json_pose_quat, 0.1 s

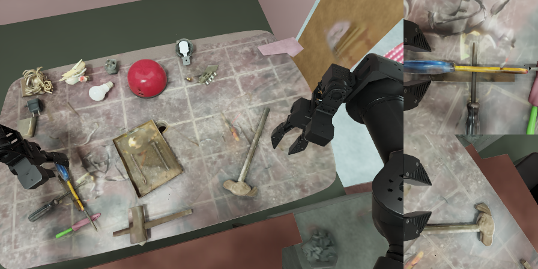R 405 -450 119, -26 20 -95, 60 80 0, 42. L 533 283 40, 1 0 -100, -43 90 -1, 45. Camera 275 -156 774, 33 -8 -94, -24 -97 0
{"right": {"position": [0.405, -0.450, 0.119], "rotation": [0.157, -0.313, -0.935, -0.053], "gripper": 0.042}, "left": {"position": [0.533, 0.283, 0.040], "rotation": [0.002, -0.219, 0.976, -0.002], "gripper": 0.045}}

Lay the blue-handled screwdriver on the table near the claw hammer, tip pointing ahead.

{"right": {"rotation": [0.156, -0.313, -0.935, -0.053], "gripper": 0.043}, "left": {"position": [0.532, 0.281, 0.027], "rotation": [0.000, -0.217, 0.976, -0.002], "gripper": 0.044}}
